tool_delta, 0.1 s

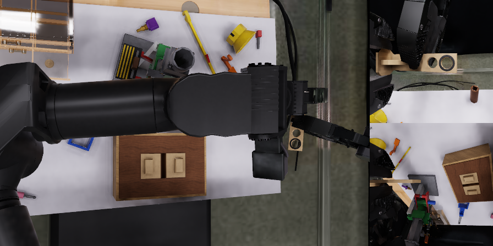R 419 572 26, -61 72 32, -73 -68 13, 13. L 420 575 84, 74 66 14, -67 74 6, 39. Camera 876, 30 95 4, 95 -30 0

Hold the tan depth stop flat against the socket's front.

R501500488500500500501 L500500500500500500461
